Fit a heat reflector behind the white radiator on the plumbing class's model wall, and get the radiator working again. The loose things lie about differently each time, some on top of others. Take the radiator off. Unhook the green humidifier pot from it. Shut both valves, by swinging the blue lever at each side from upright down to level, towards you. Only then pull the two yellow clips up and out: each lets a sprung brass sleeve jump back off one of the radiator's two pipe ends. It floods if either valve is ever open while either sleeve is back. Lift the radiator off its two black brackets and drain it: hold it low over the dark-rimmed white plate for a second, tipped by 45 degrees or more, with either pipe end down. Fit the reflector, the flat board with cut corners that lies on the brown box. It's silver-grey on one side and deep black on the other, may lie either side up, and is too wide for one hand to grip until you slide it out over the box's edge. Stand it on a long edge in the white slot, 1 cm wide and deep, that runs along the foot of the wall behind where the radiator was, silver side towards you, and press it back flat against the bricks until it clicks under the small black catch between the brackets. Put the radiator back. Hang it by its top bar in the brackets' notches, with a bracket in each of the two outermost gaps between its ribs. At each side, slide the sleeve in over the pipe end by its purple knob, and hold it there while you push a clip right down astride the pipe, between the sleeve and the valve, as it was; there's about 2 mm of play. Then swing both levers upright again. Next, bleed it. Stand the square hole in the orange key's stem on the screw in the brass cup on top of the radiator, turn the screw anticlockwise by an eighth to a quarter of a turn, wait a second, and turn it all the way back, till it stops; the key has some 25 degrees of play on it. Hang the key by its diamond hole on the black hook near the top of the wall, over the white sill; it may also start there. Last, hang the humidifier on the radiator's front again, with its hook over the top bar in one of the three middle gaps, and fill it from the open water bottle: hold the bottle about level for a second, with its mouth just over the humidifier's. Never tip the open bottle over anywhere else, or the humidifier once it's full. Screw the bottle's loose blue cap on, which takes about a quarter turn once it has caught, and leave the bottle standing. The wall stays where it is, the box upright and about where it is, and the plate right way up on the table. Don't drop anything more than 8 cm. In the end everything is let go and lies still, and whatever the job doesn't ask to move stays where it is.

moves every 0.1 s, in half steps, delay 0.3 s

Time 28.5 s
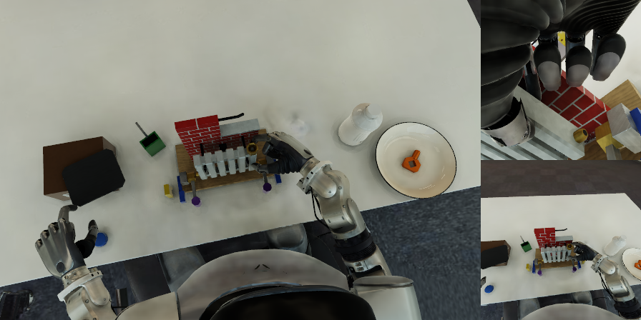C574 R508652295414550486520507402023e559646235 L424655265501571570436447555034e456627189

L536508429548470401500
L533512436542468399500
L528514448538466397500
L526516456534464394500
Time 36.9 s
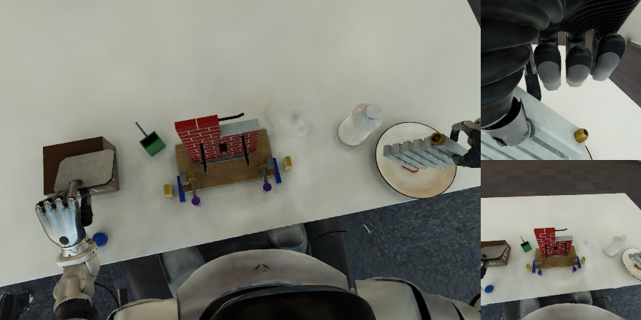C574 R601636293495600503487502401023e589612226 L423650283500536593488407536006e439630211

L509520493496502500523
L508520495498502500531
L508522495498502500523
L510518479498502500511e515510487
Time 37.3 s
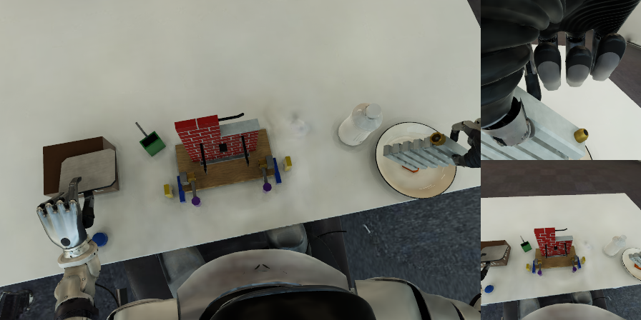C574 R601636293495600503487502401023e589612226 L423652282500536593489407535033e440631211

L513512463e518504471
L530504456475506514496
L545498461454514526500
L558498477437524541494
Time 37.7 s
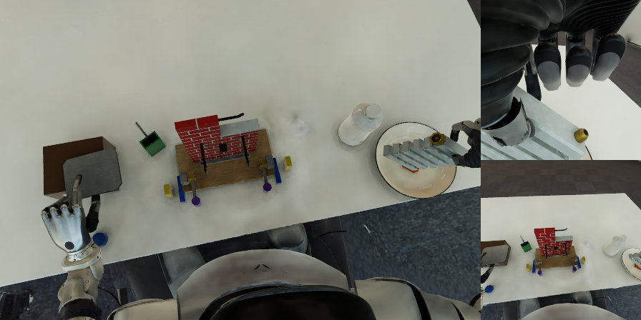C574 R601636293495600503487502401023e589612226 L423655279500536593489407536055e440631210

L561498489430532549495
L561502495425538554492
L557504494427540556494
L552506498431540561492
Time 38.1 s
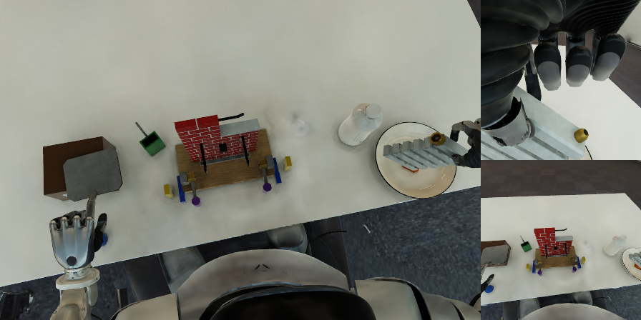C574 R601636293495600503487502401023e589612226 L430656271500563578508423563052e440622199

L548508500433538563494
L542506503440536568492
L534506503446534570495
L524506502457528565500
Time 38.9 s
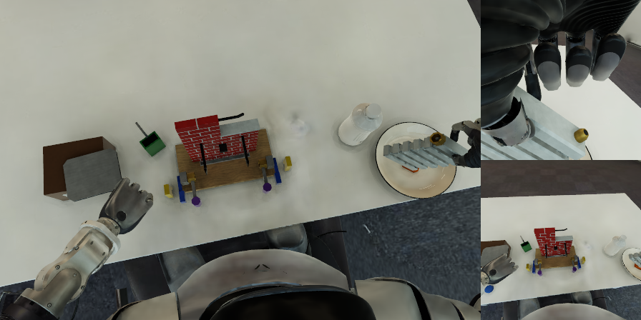C574 R601636293495600503487502401023e589612226 L446656273456587521569517571033e427600213

L493520487461530567500
L485522493456536577500
L472524496451540586500
L464520499449540586500
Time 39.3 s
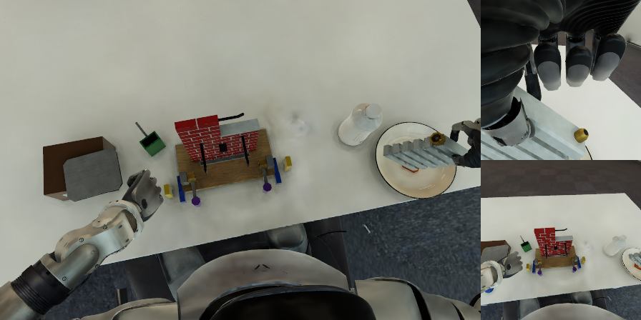C574 R601636293495600503487502401023e589612226 L447655275432571518567549556033e426604225

L460516503451540584500
L461512505456534575500
L465508509463530563500
L473506508472522548500
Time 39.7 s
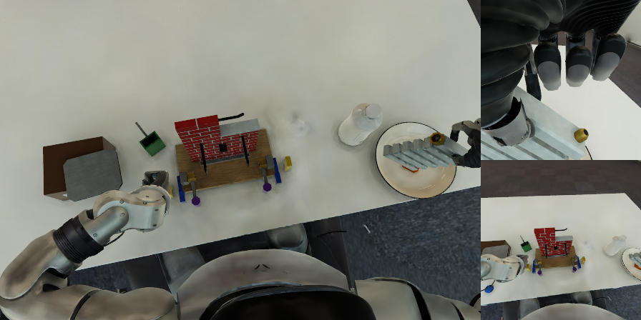C574 R601636293495600503487502401023e589612226 L444657278410538524543586526033e430615241

L479504508479518536500
L490502505488510521500e508486525
L496498504495504510500e503484518
hold
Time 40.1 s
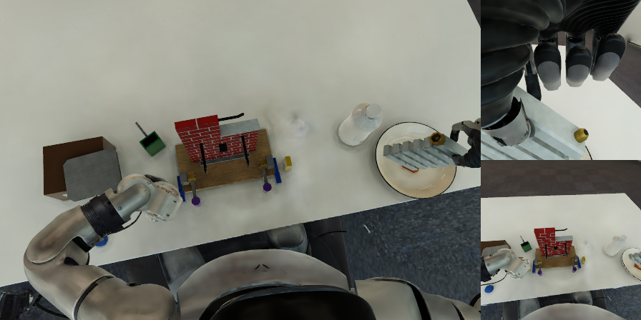C574 R601636293495600503487502401023e589612226 L439658280407511534513599502033e434617250

hold
hold
hold
L502498504
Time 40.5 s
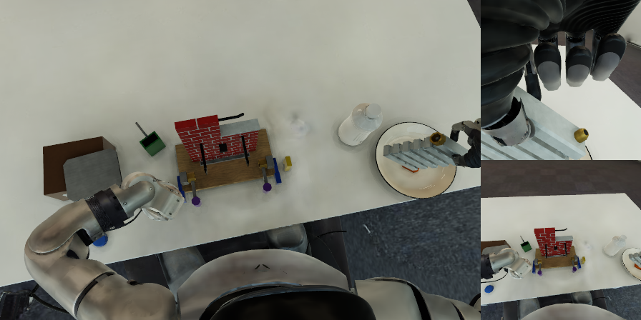C574 R601636293495600503487502401023e589612226 L438658280407507536506600497033e435616253

L502498504
hold
hold
hold
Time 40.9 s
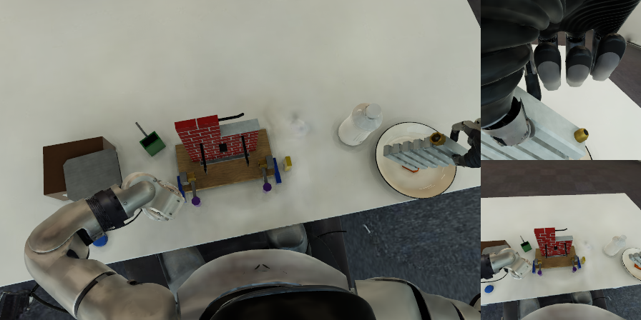C574 R601636293495600503487502401023e589612226 L438658280407507536506600497033e435616253

hold
L491500511500492502500
L482500521500484502500
L478502520500484500489
L479504514498488498489
L487500509500494500477e499484508
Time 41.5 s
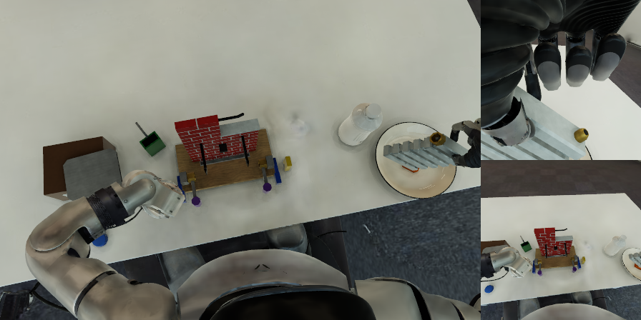C574 R601636293495600503487502401023e589612226 L437658282406506534506600498033e436616253

L491498507502496502481e499486508
L494500502
L494502498
L496498502
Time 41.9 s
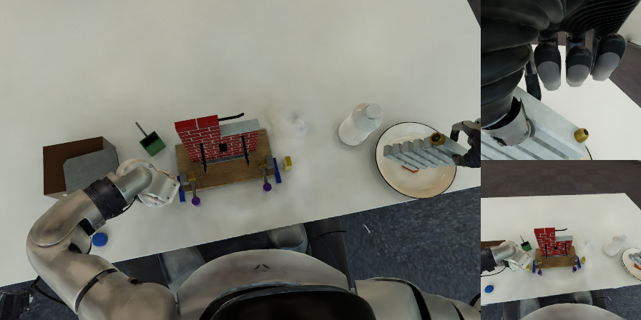C574 R601636293495600503487502401023e589612226 L435658284404507528506600498006e437614255

L496498502
L496498502
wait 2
L504472504496502494499
L511446507491502487499
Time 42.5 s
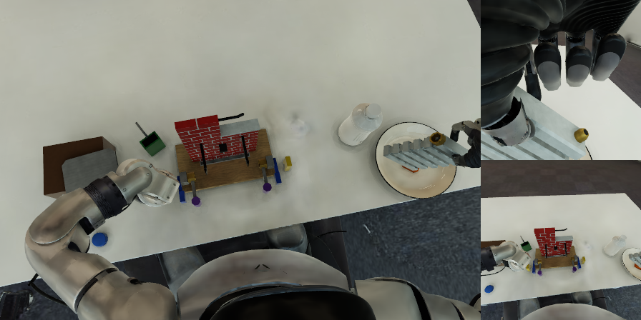C574 R601636293495600503487502401023e589612226 L435659284404507528506600497006e436613256

L534420505483494457499
L552410500477488430499
L559412489487474409499
L564424477496462399499
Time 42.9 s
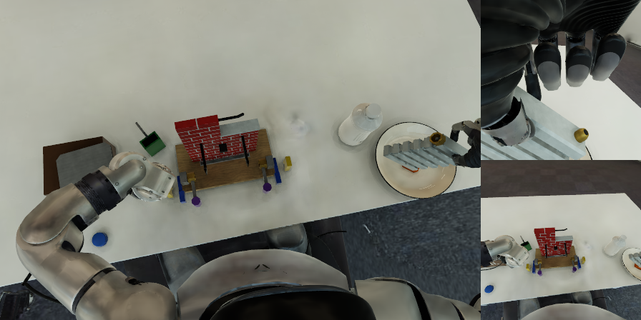C574 R601636293495600503487502401023e589612226 L435652286404511527510599496006e435608256

L566434471506452398499
L570438473514448399499
L572446476518446403499
L576452476518446403499
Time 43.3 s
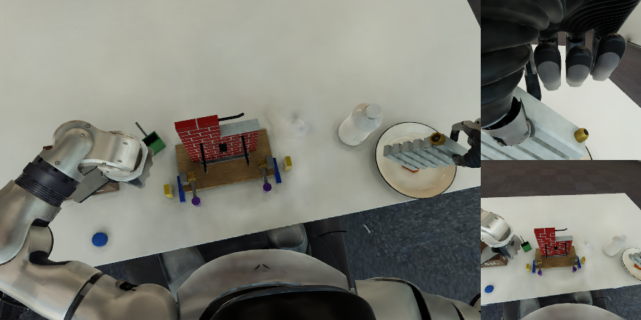C574 R601636293495600503487502401023e589612226 L443636283422562506563578502006e431594249

L578462480515448407499
L578466484513448411499
L585478489509448410499
L591486489505446408499
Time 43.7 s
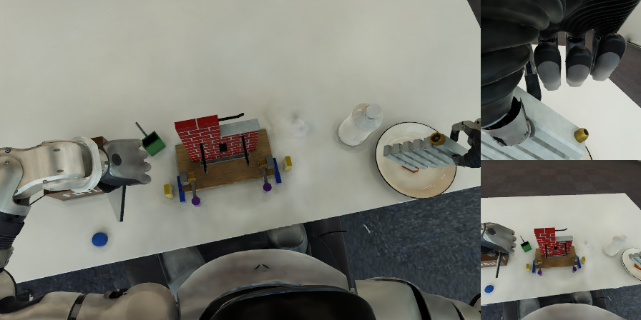C574 R601636293495600503487502401023e589612226 L451630277460591493586540533006e428588236

L599508496495444405499
L602524502488440403499
L595550512475434410499
L581568518464428419499
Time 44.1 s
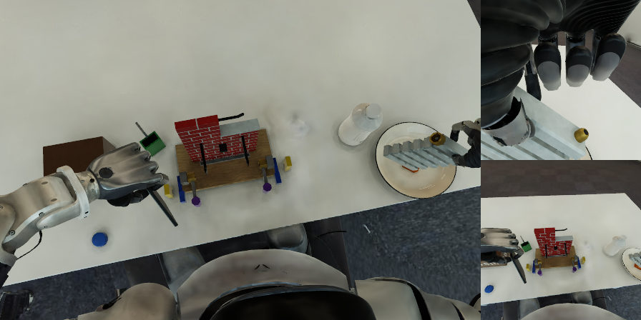C574 R601636293495600503487502401023e589612226 L465628274513599494579493561006e429582225

L555576518461422433499
L531576516460416445499
L509566509465424459499
L500554502470434468499
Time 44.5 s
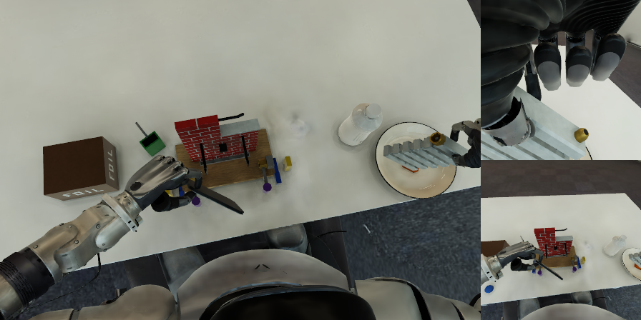C574 R601636293495600503487502401023e589612226 L483637276564577497538471588006e427591229

L494538498480448476499
L496526496483460481499
L498512494491478487499
L501504492495490492499
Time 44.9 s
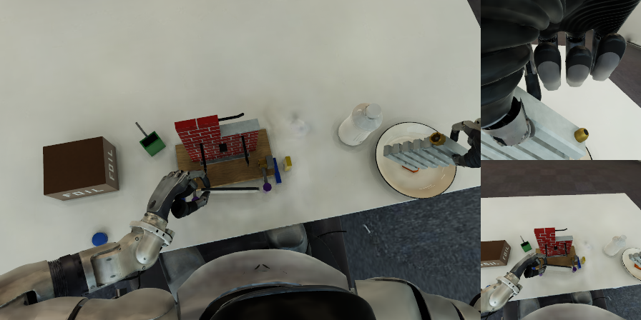C574 R601636293495600503487502401023e589612226 L486648278579559517490484598006e426606233

L503502492496498496499
L505500492496500496499
L505500492496500496499
L507500492496500496499
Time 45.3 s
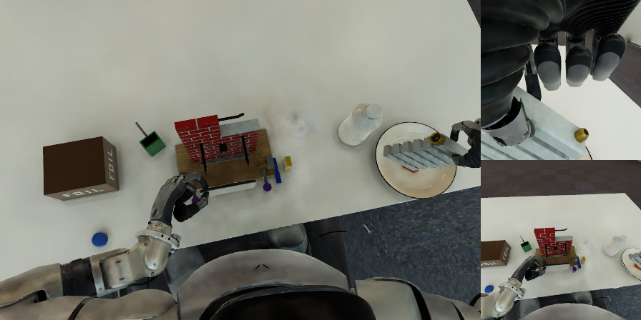C574 R601636293495600503487502401023e589612226 L485650278579556526477488597006e427610233

L505500492
L504500496
hold
hold
hold
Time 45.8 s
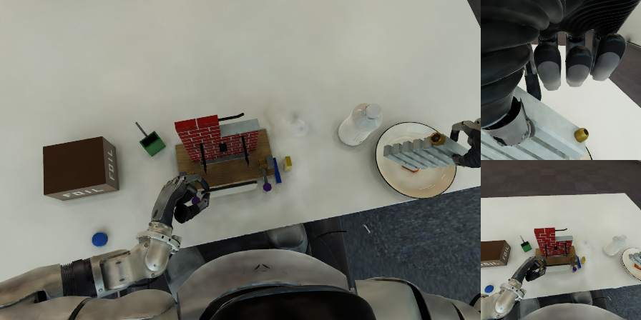C574 R601636293495600503487502401023e589612226 L486650277580555525477490597006e427610233

hold
L498506498520500504499
L496510498540500505499
L492518501563502511499
L490520503575504514499
L489528509569504516499
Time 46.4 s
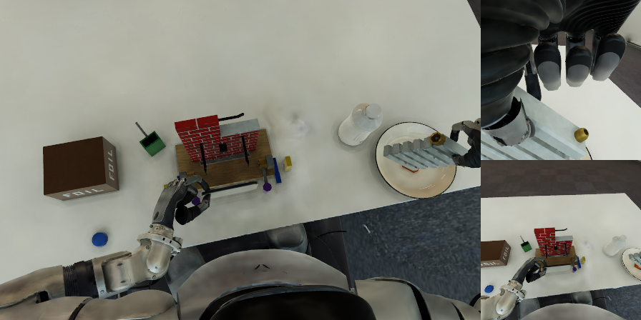C574 R601636293495600503487502401023e589612226 L486651277580553528476485596006e427612232

L487534515557504517499
L484524529531502511499
L483514539511502507499
L484502545500502502499
